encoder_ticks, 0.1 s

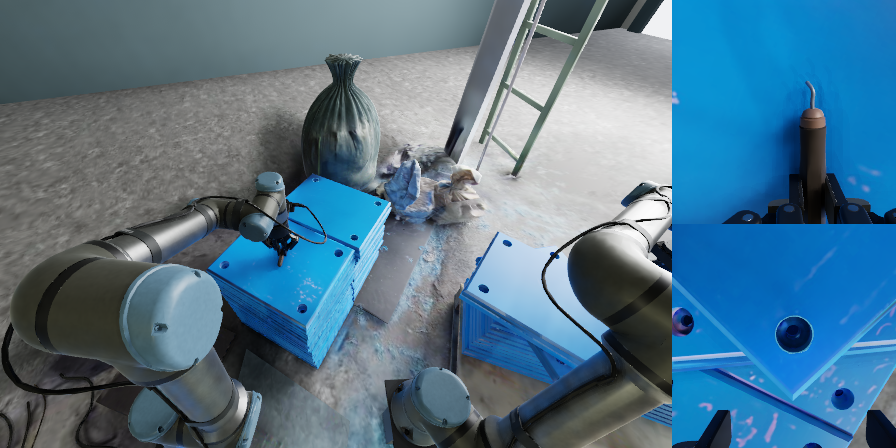R joints -149 -124 -63 -84 89 -153, 258 -991 535, 0 2 -100, 100 7 0, 87. L joints -99 -98 -111 -62 91 -3, 467 97 454, 0 0 -100, -11 -99 0, 17. Camera -126 -62 1236, 68 -3 -73, -4 -100 1
355,642,1333,1092,3063,306,87,918,938,779,1337,3081,2013,17

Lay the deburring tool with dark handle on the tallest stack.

355,642,1333,1092,3063,306,88,918,954,798,1303,3081,2013,0
